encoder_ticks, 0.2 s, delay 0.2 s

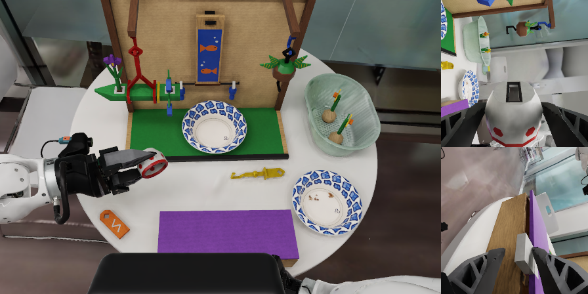R joints -40 -13 -37 -121 -38 2 -35, 190 -83 63, 41 87 -28, 45 8 89, 26. L joints 9 -13 28 -110 -137 24 -38, 345 69 254, 27 -96 -4, -8 -7 99, 52. Camera 3 -3 847, 53 -8 -84, -6 -100 6
1594,1900,1632,673,1619,2072,1651,26,2149,1898,2371,796,485,2323,1620,52

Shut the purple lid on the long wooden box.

1571,1871,1627,697,1604,2118,1622,24,2149,1898,2371,796,485,2323,1620,10
